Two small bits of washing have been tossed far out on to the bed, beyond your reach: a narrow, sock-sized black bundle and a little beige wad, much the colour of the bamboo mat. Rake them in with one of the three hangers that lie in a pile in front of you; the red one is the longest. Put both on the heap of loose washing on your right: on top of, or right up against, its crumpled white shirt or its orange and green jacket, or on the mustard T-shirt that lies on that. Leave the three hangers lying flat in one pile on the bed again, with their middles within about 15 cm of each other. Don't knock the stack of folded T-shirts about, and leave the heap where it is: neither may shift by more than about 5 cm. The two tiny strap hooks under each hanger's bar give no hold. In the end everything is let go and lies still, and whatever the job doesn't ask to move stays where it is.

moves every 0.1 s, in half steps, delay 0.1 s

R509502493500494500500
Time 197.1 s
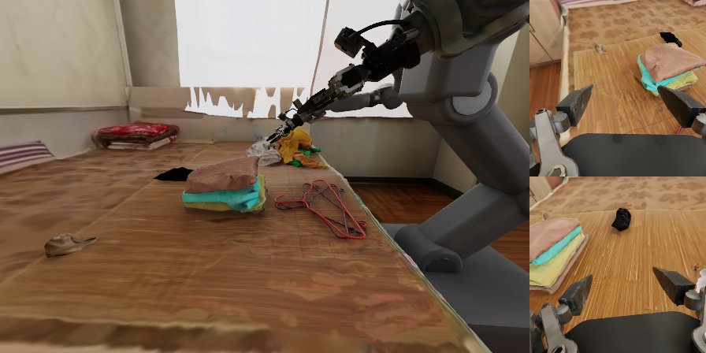C518 R502549530420558483481503598089e654492537 L517506364421555528535504594088e663465317

R520506485500488500500
R545516470500474500500
R565524456502462500500
R587534451504452498500
R598536442502444498500
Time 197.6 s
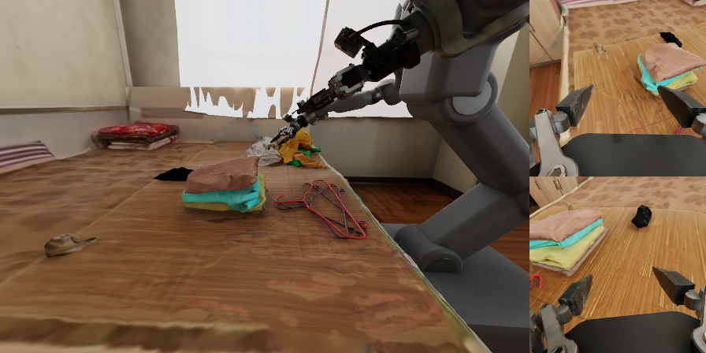C518 R512550521425556465459502591089e657487544 L517506364421555528535504594088e663465317

R602540443502444498491
R602540445504444498491
R602538441504444500485
R598536442502444500489
R595534440500444498483
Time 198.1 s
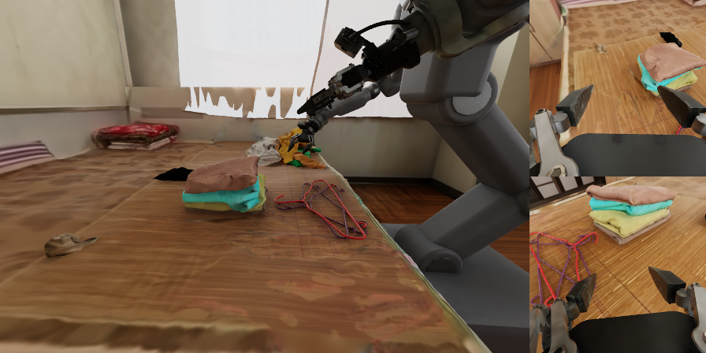C518 R538558504453556432418501558076e656478554 L517506364421555528535504594088e663465317

R592532442502444500487
R588528443502446502481
R584526445500448500486
R567522456500458500484
R550518462500468500489
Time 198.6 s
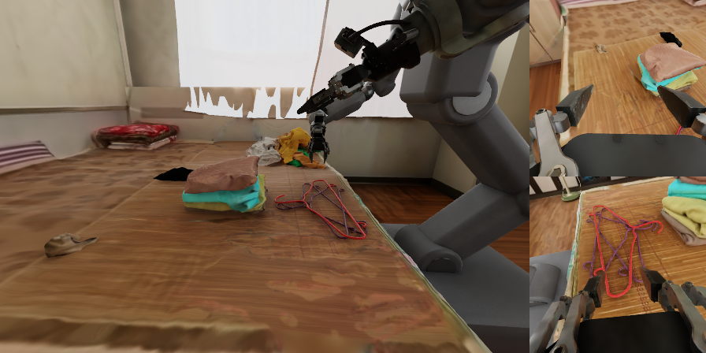C518 R561565490490557418401500512051e649478555 L517506364421555528535504594088e663465317

R535512474500480500491
R520506483500488500495
R511504493500492500500e489492509
R502500496e491492509
hold
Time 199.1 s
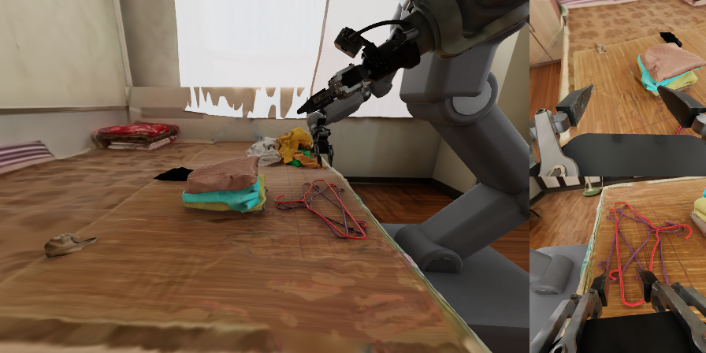C518 R568567484502557418400500497040e645479555 L517506364421555528535504594088e663465317

hold
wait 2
R502512498
R503522496
R505544489
R504560485
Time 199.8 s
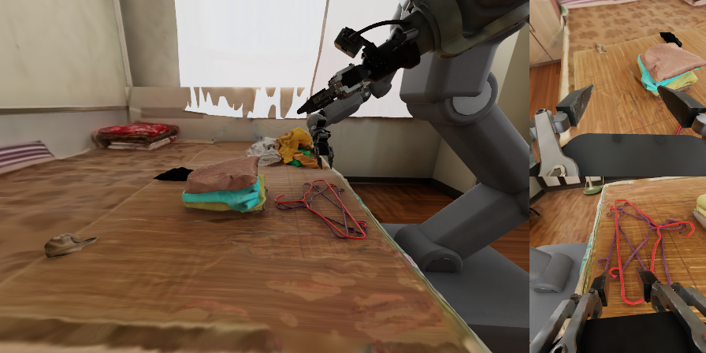C518 R568571484502557418400500497040e644480554 L517506364421555528535504594088e663465317

R504558485
R503550490
R502542496e484514488
R500540496e484512488
R500532498
